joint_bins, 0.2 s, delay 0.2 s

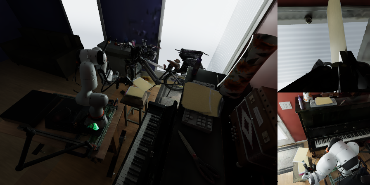R joints 98 16 -2 -140 -92 102 66, 483 -193 209, 22 -96 -19, -4 18 -98, 4. Camera -556 -518 1102, 69 17 -70, 23 -97 0

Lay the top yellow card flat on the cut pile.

120 110 123 123 134 122 116 0
